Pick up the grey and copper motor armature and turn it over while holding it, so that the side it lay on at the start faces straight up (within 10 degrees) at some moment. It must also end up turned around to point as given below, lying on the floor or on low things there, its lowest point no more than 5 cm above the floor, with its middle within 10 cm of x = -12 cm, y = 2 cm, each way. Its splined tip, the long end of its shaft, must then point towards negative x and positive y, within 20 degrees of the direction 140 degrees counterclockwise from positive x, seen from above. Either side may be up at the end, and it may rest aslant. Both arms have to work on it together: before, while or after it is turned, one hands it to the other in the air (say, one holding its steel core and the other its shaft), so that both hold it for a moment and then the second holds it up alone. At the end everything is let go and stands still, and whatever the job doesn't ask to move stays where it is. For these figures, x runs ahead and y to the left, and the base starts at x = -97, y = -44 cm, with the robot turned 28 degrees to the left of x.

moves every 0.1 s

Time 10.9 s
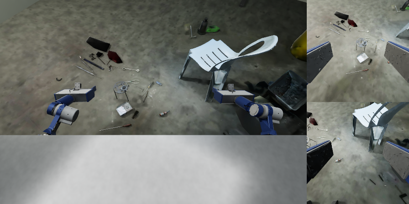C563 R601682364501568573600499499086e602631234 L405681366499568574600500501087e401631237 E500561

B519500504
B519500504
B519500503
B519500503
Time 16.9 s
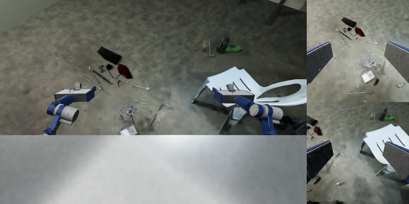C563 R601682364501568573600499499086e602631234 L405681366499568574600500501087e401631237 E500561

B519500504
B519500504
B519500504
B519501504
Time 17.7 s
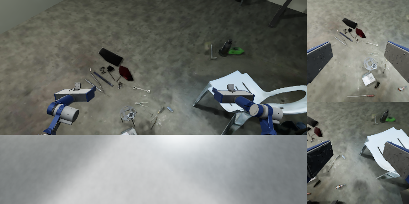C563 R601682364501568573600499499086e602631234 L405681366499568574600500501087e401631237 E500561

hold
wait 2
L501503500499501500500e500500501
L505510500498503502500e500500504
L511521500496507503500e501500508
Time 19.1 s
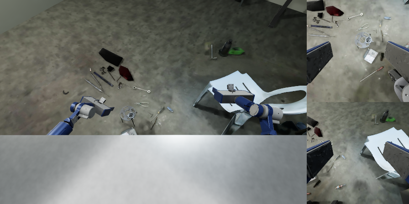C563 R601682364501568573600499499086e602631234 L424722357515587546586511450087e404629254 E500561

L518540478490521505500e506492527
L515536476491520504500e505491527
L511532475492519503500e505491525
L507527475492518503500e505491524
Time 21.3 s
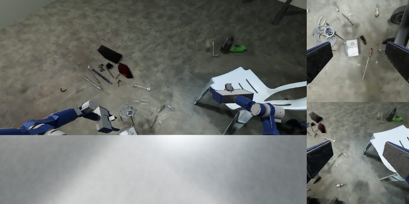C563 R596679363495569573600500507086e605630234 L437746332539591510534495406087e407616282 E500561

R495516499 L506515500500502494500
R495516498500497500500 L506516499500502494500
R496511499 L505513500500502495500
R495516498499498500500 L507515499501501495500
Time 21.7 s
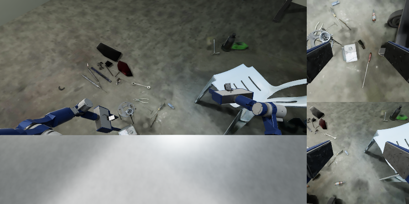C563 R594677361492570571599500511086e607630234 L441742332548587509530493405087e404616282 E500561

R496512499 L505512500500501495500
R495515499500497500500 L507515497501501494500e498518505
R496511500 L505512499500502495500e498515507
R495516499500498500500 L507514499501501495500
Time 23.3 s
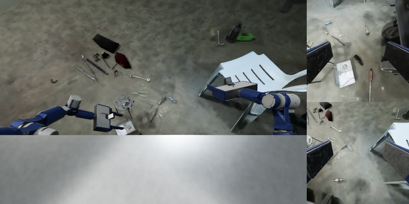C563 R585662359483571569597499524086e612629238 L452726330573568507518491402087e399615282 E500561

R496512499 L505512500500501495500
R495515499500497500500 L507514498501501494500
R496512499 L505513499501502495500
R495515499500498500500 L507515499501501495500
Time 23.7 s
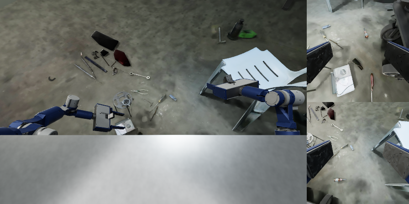C563 R583657359481571568596500528086e614628240 L454721329578562506515491402087e398615281 E500561

R496513499 L506512499500502495500
R495516498499497500500 L507514499502501495500e500523503
R496511499 L505512500501501495500
R495514499500498500500 L508514499501501494500
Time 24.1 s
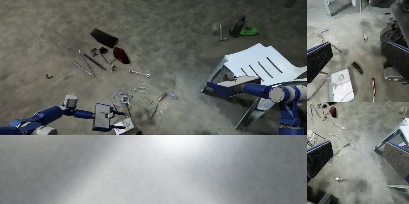C563 R581653358478571567595500531086e615628243 L457716328582556505512491401087e398615282 E500561

R496511500 L506512500501502494500
R495516498500497500500 L507514499501501495500
R495512499 L505512500500502495500
R495516498500498500500 L507514499502501495500
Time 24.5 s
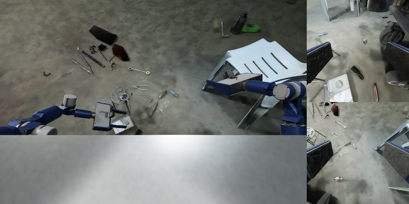C563 R579648358476571566594500534086e616627246 L460711328586550504510492401087e398615282 E500561

R496512499 L506512500501501494500
R495516499500497500500 L507515498501500495500
R496511500 L505513500501502494500
R495515499500498500500 L507514499502501495500
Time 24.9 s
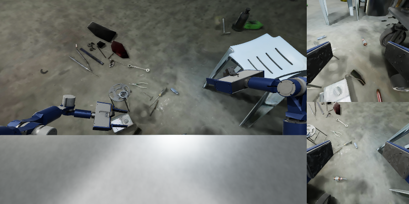C563 R577643357474571565593500537086e617626249 L462706327590543504508493401087e398615282 E500561

R496511500 L505512500501502494500
R495516498500497500500 L507514499501501495500
R496511499 L505513500500502494500
R495515499500498500500 L506514500502501495500
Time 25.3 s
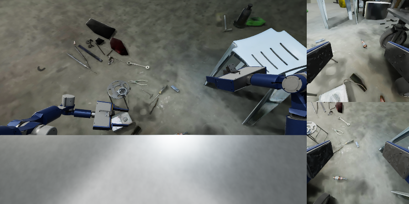C563 R575638357472571564592500540086e618625252 L465701327593537504506495400087e398615282 E500561

R496512500 L505513500501502493500
R494516498500497500500 L507515498501500494500
R496511499 L506513500501502493500
R495515499500498500500 L507514499501501495500
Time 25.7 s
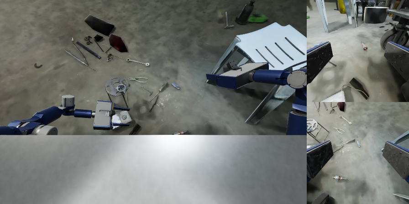C563 R573633356470571563590500543086e618624256 L467696326595530504505496400087e398615282 E500561

R496511500 L505512500501502495500
R499506499 L502507501500503495500
L500504501500502497500
R497510500501498500500 L504510501501501495500
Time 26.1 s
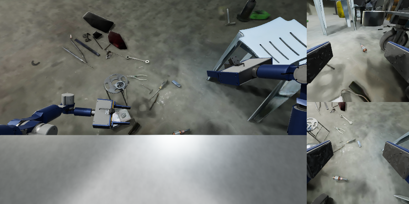C563 R572628356469571563590501544086e618623261 L469690326597524502502497400087e398615283 E500561

R494515499501497500500 L508513498502499495500
R496511499 L505511500500501495500
R497509499500498500500 L504510500500502495500
R498507500 L503508500501501496500
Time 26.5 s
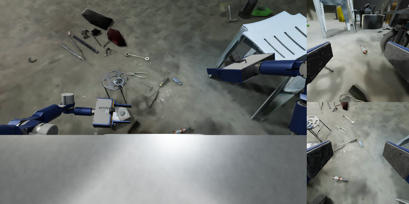C563 R570622355466571562588500547086e619621264 L471685326598518501501498400087e399614283 E500561

R498508500 L503508500501501497500
R497508500500499500500 L504508500501501497500
R497509499 L504508499501501497500
R498507499 L503507499501500497500
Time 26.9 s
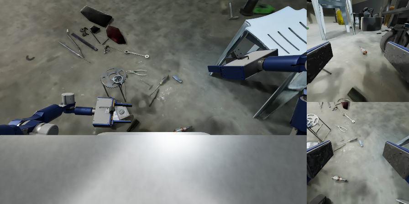C563 R570619355466571562588500548086e619619268 L472681326599514500500499400087e399614283 E500561

R498506499500499500500 L503506500
R498505500 L502505500500500498500
R499505500 L502505499500501497500
R499506500500499500500 L502506499
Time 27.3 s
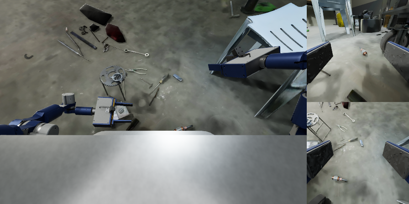C563 R570616355466571562588500548086e619618270 L473679325599511500500500400087e399614283 E500561

R498505500 L502504500500500498500
R499502499 L501502500
hold
hold
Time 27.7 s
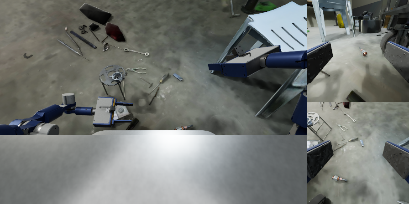C563 R569615355465571562587500549086e619618271 L474678325600509500500500400087e400614283 E500561

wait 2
R498503501500499500500e500501500
R492510502499496499500e498501501
R484518504497492497500e495500503
R476528504495488496500e491500506
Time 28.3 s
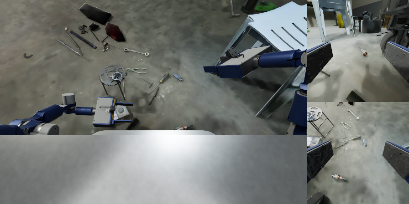C563 R564621356462573556582499557086e617618272 L474678325600509500500500400087e400614283 E500561

R469537503494484495500e489500506
R464546499494482493500e488500506
R459556494494479491500e487499507
R458564487493476489500e486498509
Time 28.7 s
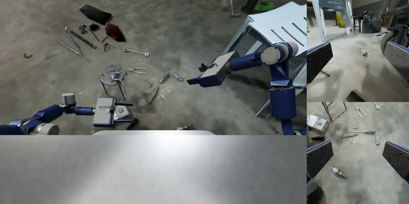C563 R550639356458581540566497575086e613617274 L474678325600509500500500400087e400614283 E500561

R461569481493474487500e485497510
R467572475495473486500e485497509
R474575469496471484500e486497509
R484575465496471483500e486496509
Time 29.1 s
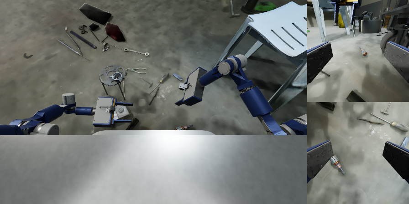C563 R535674343468594514523494597086e606615279 L474678325600509500500500400087e400614283 E500561

R496569466497472483500e487495509
R506564468498472483500e489495508
R514556473499474484500e490495508
R519545479499478486500e492496506
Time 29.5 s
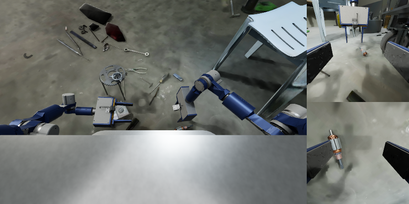C563 R538700330489599502482496598086e601613282 L474678325600509500500500400087e400614283 E500561

R520536484500481488500e493497505
R517526490500486491500e495497504
R511515495500492495500e497498503
R504505499500497498500e499500501
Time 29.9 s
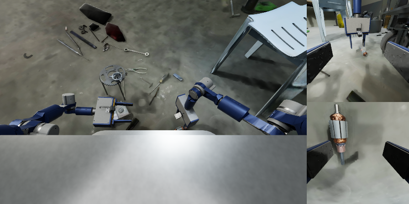C563 R544709326500600500465500594086e599612284 L474678325600509500500500400087e400614283 E500561

hold
hold
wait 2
R498501495
R498501490499501501500
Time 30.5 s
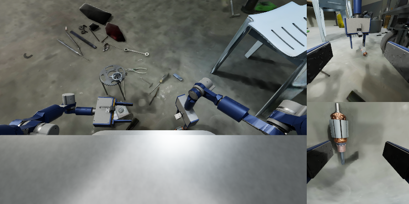C563 R543709325500600500465500594086e599612283 L474678325600509500500500400087e400614283 E500561

R497502487
R498503488499501501500
R497505488
R497506489498501500500
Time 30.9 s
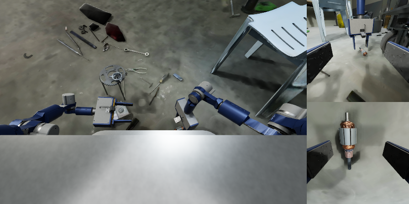C563 R542711320499600498466501594086e600614281 L474678325600509500500500400087e400614283 E500561

R497507489
R497507490
R498509491499501501500
R498510493
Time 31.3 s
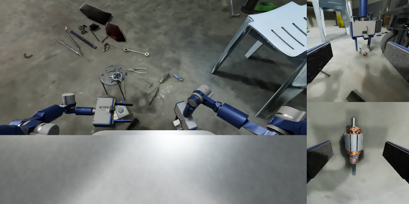C563 R541714316498600497467502594086e599615279 L474678325600509500500500400087e400614283 E500561

R499512494499500501485
R498512495499500500485
R499507497500501500493
R499506499
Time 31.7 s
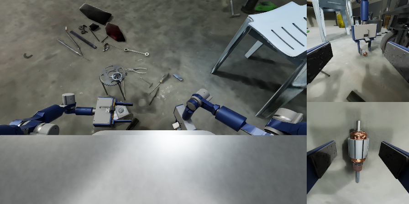C563 R541718314498600496467503594072e598616278 L474678325600509500500500400087e400614283 E500561

R500508499
R499508499
R499505499
R499503500
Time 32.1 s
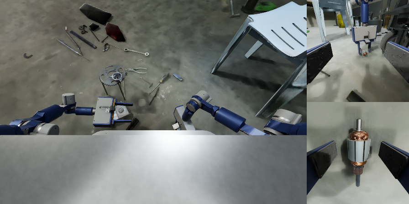C563 R541720314498600496467503595072e598617278 L474678325600509500500500400087e400614283 E500561

R500504500
R500506500
R500506500
R500505500
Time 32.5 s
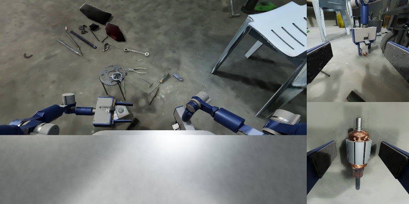C563 R541722314498600496467503595072e597617277 L474678325600509500500500400087e400614283 E500561

R499503499
R499502500
hold
hold
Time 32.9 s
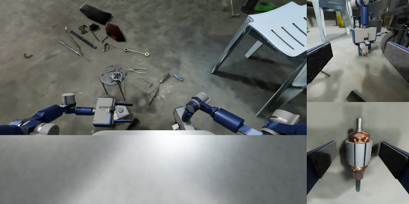C563 R541723314498600496467503595072e596617277 L474678325600509500500500400087e400614283 E500561

hold
hold
R500500500500500500460
R500500500500500500460
R500500500500500500460
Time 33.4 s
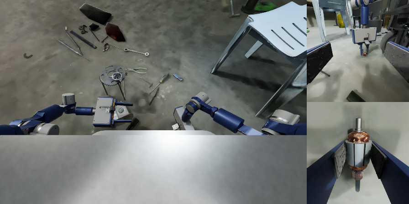C563 R541723314498600496467503595037e596617277 L474678325600509500500500400087e400614283 E500561

R501501500500500500463
R500501500500500500464
R500500500500500500464
R500494500
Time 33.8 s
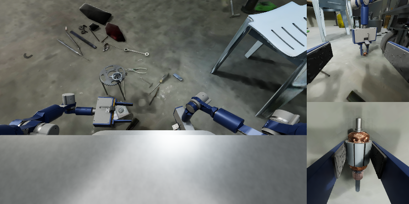C563 R541723313498600496467503594037e596617277 L474678325600509500500500400087e400614283 E500561

R499489500
R499488500
R499487500
R498487500500500501490
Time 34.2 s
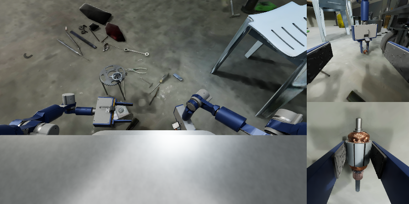C563 R540718314498600496468503595037e598616278 L474678325600509500500500400087e400614283 E500561

R498487501500500502490
R497487501499501506490
R497488501499502509490
R497488501500502509490
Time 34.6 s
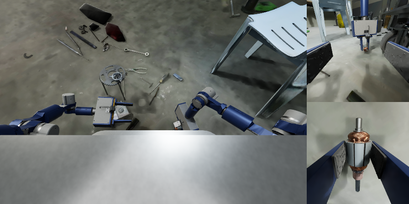C563 R539712313490599495469502595037e604616277 L474678325600509500500500400087e400614283 E500561

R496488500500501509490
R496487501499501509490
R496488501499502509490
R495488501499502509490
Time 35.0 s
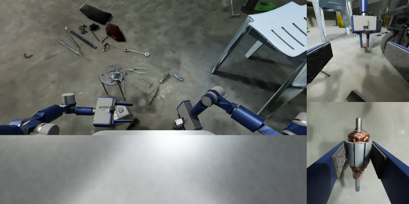C563 R537706314475597495471498596037e612616275 L474678325600509500500500400087e400614283 E500561

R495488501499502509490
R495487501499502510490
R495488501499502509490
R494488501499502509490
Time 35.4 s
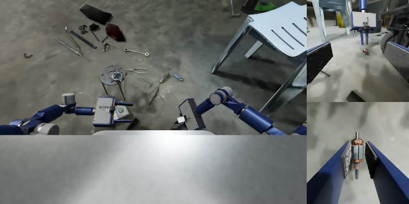C563 R534701315462592494474495596011e617616272 L474678325600509500500500400087e400614283 E500561

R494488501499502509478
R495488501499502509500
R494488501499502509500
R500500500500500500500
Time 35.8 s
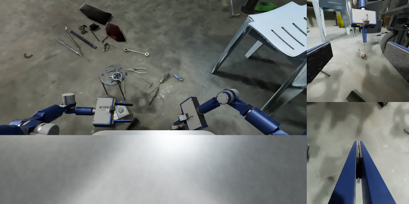C563 R533696315451587495477493597000e621616269 L474678325600509500500500400087e400614283 E500561

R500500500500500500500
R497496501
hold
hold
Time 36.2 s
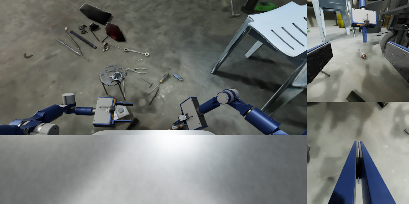C563 R532695315450587494477494597000e621616269 L474678325600509500500500400087e400614283 E500561

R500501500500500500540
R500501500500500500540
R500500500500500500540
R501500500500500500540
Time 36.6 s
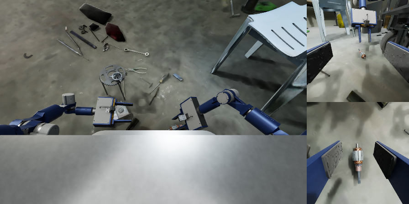C563 R532695315450587494477494597063e621616269 L474678325600509500500500400087e400614283 E500561

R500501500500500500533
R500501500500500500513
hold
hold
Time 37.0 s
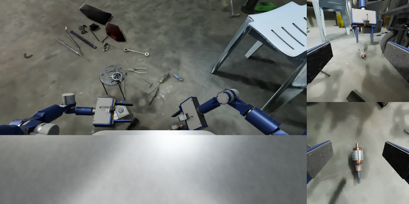C563 R532695315450587494477493597085e621616270 L474678325600509500500500400087e400614283 E500561

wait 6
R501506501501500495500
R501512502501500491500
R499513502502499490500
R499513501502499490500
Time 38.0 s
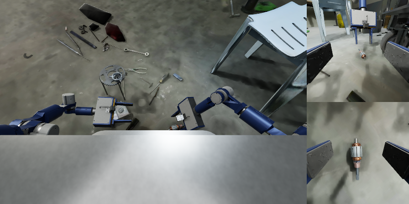C563 R532699316459591496476493597085e617616272 L474678325600509500500500400087e400614283 E500561

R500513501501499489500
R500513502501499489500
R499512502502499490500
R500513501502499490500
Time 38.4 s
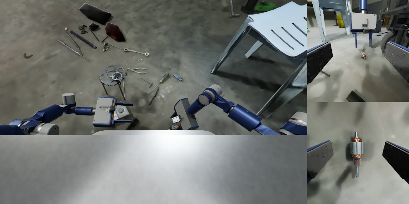C563 R532705317476597498474496597085e608616276 L474678325600509500500500400087e400614283 E500561

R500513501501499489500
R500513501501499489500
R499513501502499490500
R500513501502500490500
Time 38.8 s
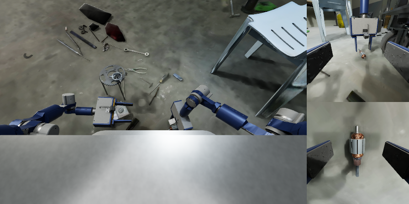C563 R533711317492600500473498596085e598616279 L474678325600509500500500400087e400614283 E500561

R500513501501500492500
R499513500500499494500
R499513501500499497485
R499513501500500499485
